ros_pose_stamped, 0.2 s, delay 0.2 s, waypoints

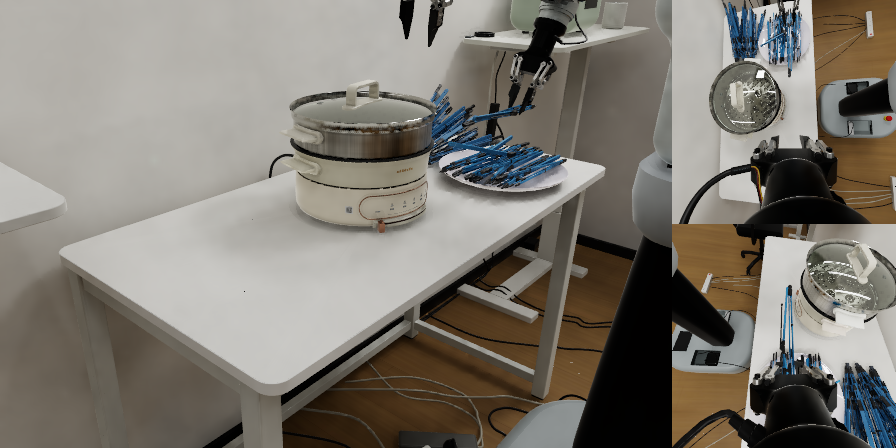R 428 -267 194, 9 44 -90, 100 0 10, 24. L 411 144 378, 18 -16 -97, -98 0 -18, 43. Camera -132 948 483, 61 -69 -40, -75 -66 0
right_pose: {position: {x: 0.4283, y: -0.2671, z: 0.1938}, orientation: {x: -0.679, y: -0.697, z: -0.192, w: 0.124}}
right_gripper: {position: 0.0244}
left_pose: {position: {x: 0.4109, y: 0.1440, z: 0.3783}, orientation: {x: -0.696, y: 0.708, z: -0.121, w: 0.006}}
left_gripper: {position: 0.0427}

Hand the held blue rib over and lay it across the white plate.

right_pose: {position: {x: 0.4250, y: -0.3236, z: 0.1538}, orientation: {x: -0.682, y: -0.695, z: -0.190, w: 0.129}}
right_gripper: {position: 0.0000}
left_pose: {position: {x: 0.4104, y: 0.1597, z: 0.3783}, orientation: {x: -0.702, y: 0.701, z: -0.125, w: 0.000}}
left_gripper: {position: 0.0438}
